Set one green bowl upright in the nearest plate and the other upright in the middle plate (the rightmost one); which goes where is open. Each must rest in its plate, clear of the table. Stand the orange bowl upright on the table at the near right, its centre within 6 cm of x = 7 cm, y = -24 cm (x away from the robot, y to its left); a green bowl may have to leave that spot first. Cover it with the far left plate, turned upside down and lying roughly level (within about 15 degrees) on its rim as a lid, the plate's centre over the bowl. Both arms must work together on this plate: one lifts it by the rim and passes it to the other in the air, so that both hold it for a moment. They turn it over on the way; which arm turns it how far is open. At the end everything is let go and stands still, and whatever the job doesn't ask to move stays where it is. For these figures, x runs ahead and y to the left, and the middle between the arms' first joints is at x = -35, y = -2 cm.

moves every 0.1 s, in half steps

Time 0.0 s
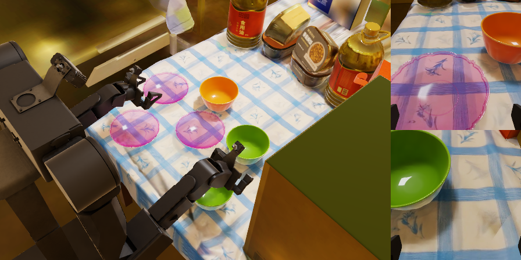C551 R536768426562561548563498422100e457766348 L461768516572537559563501422099e361766449

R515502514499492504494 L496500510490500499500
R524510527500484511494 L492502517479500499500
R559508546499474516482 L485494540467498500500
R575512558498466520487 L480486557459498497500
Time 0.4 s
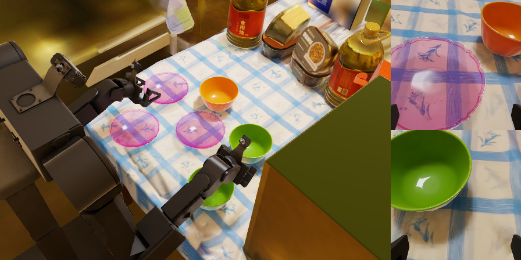C551 R540768434549565558574504433083e468763350 L460769517573548548562483423099e362766452

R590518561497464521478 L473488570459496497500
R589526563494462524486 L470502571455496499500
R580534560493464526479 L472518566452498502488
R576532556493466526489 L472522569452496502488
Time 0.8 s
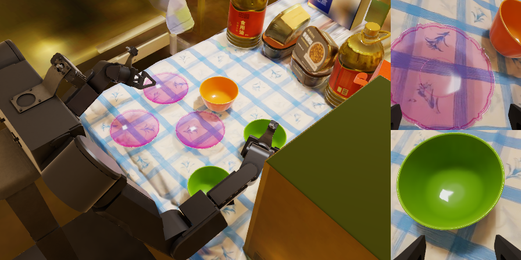C551 R556768448522570569589515457054e493752358 L455770528574561529561457433090e365764462

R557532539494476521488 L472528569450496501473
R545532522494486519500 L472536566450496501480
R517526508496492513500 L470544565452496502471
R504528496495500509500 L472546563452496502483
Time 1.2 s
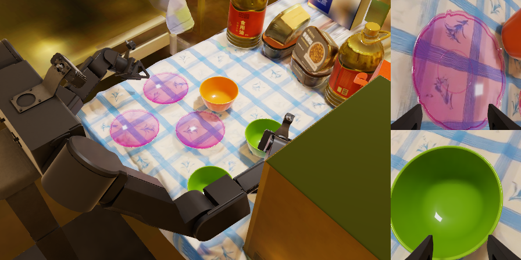C551 R564769453509572569592521466046e505742365 L451776538574567507561437452052e368761473

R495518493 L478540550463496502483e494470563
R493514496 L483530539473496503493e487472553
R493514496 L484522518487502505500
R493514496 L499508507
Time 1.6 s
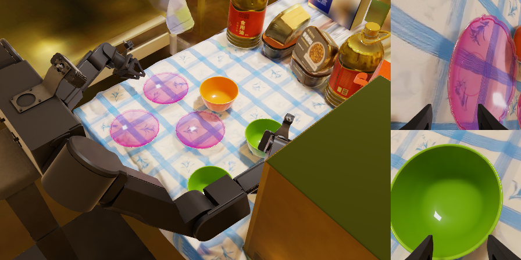C551 R564770453509572569592521466046e505742365 L447781544574567498562431464040e367757481

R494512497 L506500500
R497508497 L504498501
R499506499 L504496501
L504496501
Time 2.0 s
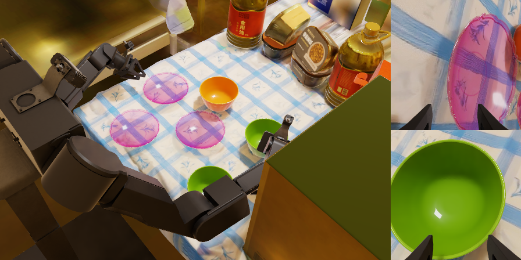C551 R564771453508572568592521466046e505742365 L448782544574567497562430464040e367757481

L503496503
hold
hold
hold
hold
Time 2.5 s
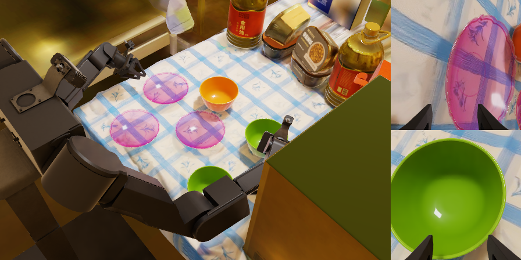C551 R564771453508573568591522466046e505742365 L448781544574567497562430463040e367757481

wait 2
R513490504500508500500
R527484509500516500500
R543482521503524497500
R554488530503530497500
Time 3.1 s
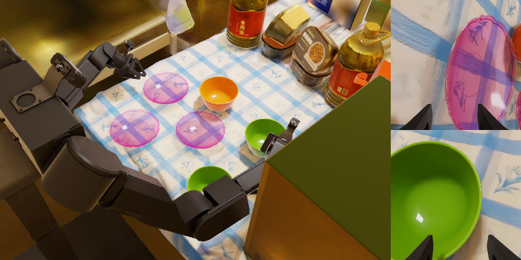C551 R570773452518574565586521453046e505742366 L448781544574567497562430463040e367757481

R541504541503524500500
R533516544504518498500
R517540535501510501500
R503554532
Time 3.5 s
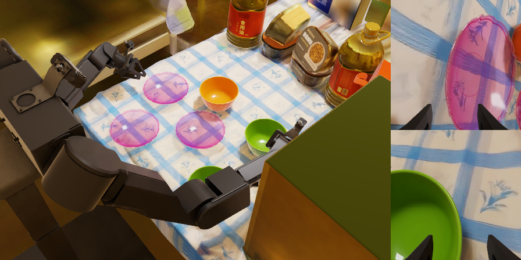C551 R577778457527572564579521443046e507739373 L448781544574567497562430463040e367757481

R497548530
R496538531
R498514526
R497500519
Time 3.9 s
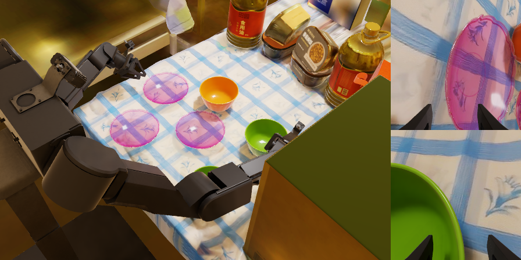C551 R577785460526572564579522443046e509737377 L448781544574567497562430463040e367757481

R496494513
R496494513
R496494513500498500460
R496494513499498499460
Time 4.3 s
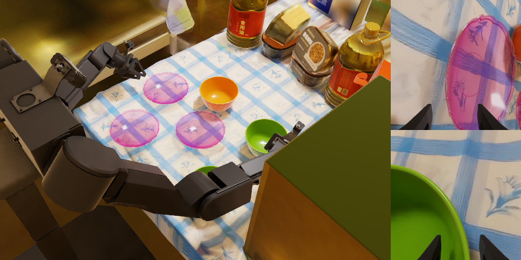C551 R577785460526573564579522443022e509736377 L448781544574567497562430463040e367757481

R498492511501500499468
R498494509501500499489
R499498501500500500492
R501496501500500500492
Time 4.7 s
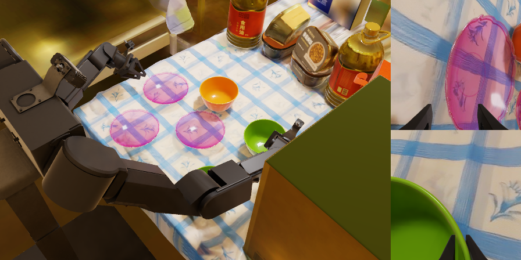C551 R577784462526572564579522443009e509736378 L448781544574567497562430463040e367757481

R501498501501500499492
R500482500
R500464500
R503432506
R504418504
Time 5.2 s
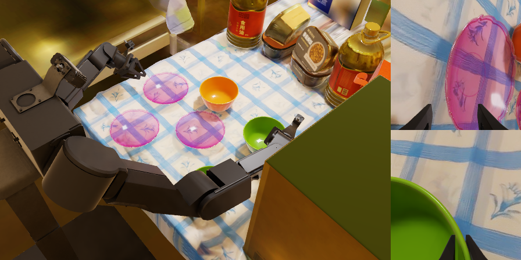C551 R576778462525575562580520443009e508737378 L448781544574567497562430463040e367757481

R507424504506500497492
R507438504506500497492
R508466500
R508480500506502497492
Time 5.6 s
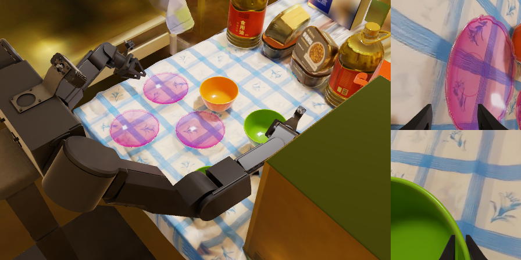C551 R575771462525574563581520444009e508737377 L448781544574567497562430463040e367757481

R506490497
R506490497
R507488498
R507490495
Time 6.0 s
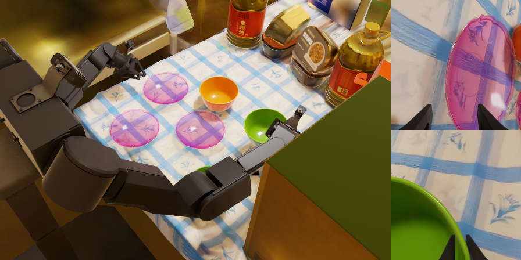C551 R576770463526573563580520444009e508737377 L448781544574567497562430463040e367757481

R506492497
R503494500
hold
hold
R476496505499496501492
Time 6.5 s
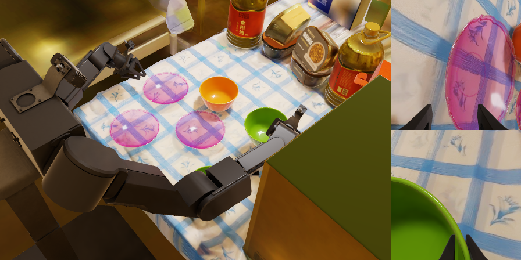C551 R576769463526573564580521444009e507738377 L448781544574567497562430463040e367757481

R449494511499494501492
R412490522500488500492
R377490536500480500492
R362484544501478499492
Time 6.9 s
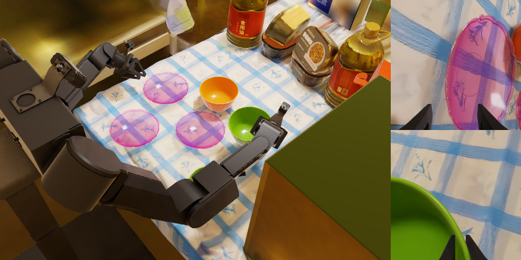C551 R559768465519575564584521450009e499746376 L448781544574567497562430463040e367757481

R362478541503478497492
R359482541503478497492
R357490540501478499492
R356496541499476499492
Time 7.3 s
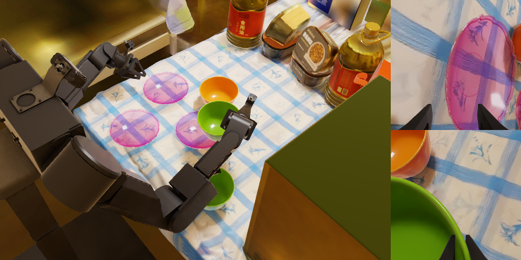C551 R533766471510574566590522462009e487754377 L448781544574567497562430463040e367757481

R357496540499476499492
R359498538499478499492
R356500536499478499492e458518505
R354502534499478501492e468514503
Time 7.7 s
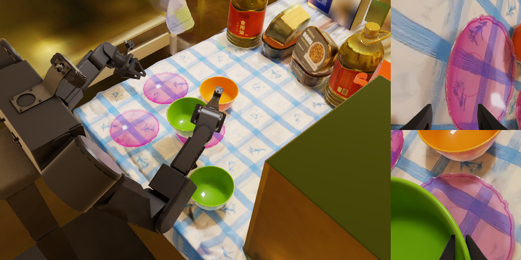C551 R507766478502575566594521473009e477759379 L448781544574567497562430463040e367757481

R356500533499476499492
R357502534497476500492
R349500537497476500492
R356500536499478501492e478502521
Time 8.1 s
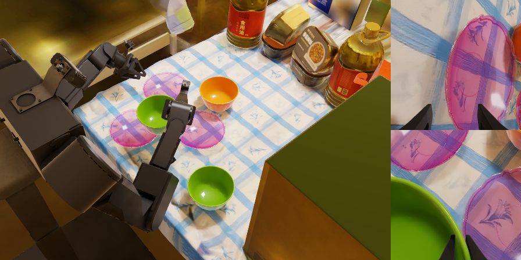C551 R481767484492576564597522486009e469761382 L448781544574567497562430463040e367757481

R360502531499478501492e492498517
R392518520498478496492
R424530514499486499492
R455560508497494500492
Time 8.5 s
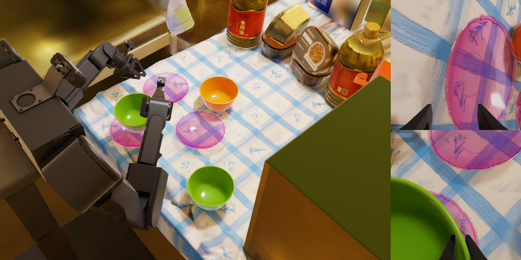C551 R464769489486575565598522497009e468761384 L448781544574567497562430463040e367757481

R473584503e514500485
R486586495492498500492e526496483
R497574486489496498492
R501542493493500499538
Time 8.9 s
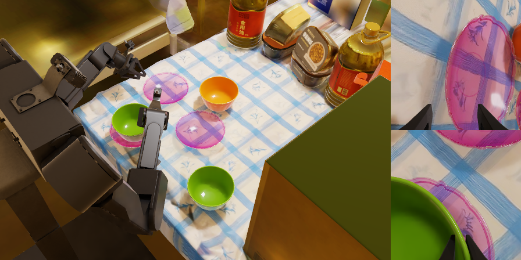C551 R461782488485577562598522497012e469762381 L448781544574567497562430463040e367757481

R497518497496498499538
R497508500499498499531
R497508500497500500511
R496508499
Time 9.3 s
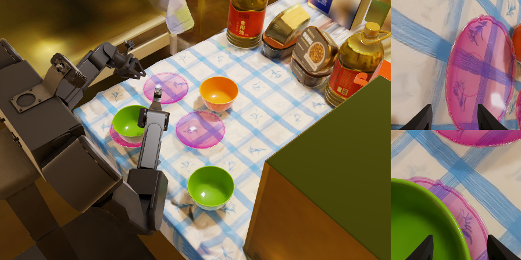C551 R461782488485576563597522497045e469762381 L448781544574567497562430463040e367757481

R497508497
R499506499
R499506499
R499506499
R500504500
hold
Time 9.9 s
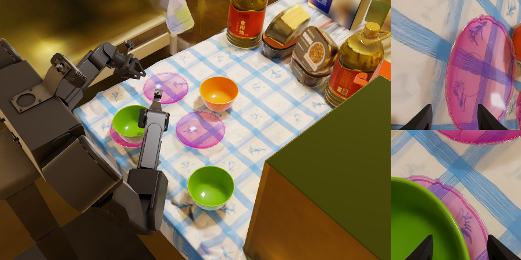C551 R461783488485577562597522497046e469762381 L448781544574567497562430463040e367757481

hold
hold
R504478493
R508456486
R520422478506502497500
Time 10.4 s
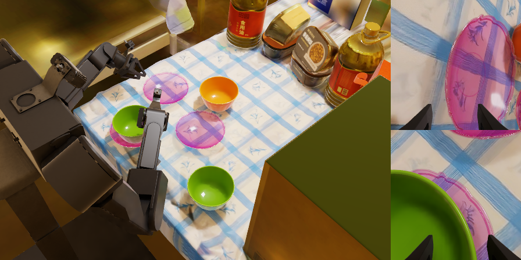C551 R460780486484579559597522497046e470762380 L448781544574567497562430463040e367757481

R531404469507504495500
R551428444507514487500e539496454
R563454425506524481500e535500432
R568486397500526473500
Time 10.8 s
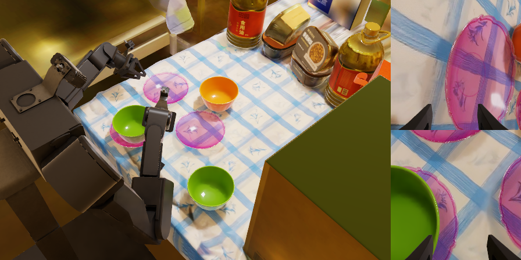C551 R472769475499579561598513484046e474761372 L448781544574567497562430463040e367757481

R558494390499530475500
R549508379496532478500
R554504382498532476500
R560500384498532476500
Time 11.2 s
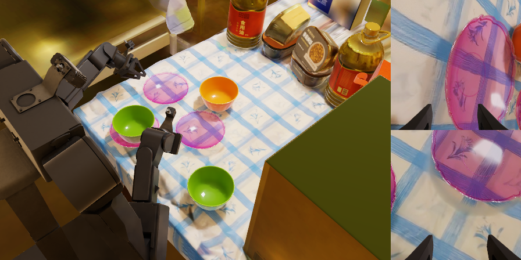C551 R482771452527579555593495463046e472762353 L448781544574567497562430463040e367757481

R563500384499532477500
R563500387499532477500
R558502390496530478500
R542500419496522483500
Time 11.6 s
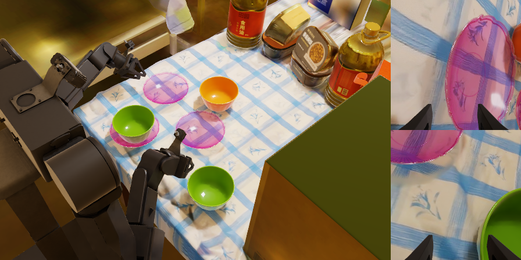C551 R494773432549574545581480444046e468761337 L448781544574567497562430463040e367757481

R530498441500516489500
R519494471501508493500
R509494484
R508492494
